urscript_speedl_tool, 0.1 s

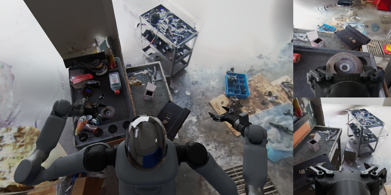R 444 1029 446, -35 59 73, 91 2 42, 102. L -269 1083 447, 75 63 19, 31 -8 -95, 98. Camera 1198, -1 89 46, 100 1 0

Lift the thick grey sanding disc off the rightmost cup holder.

speedl(in_tool([0.000, 0.000, 0.000, 0.00, 0.00, 0.00]), a=5) # right
rq_move(0) # right
speedl(in_tool([0.026, -0.095, -0.104, 0.35, 0.01, -0.30]), a=5) # left
rq_move(45) # left
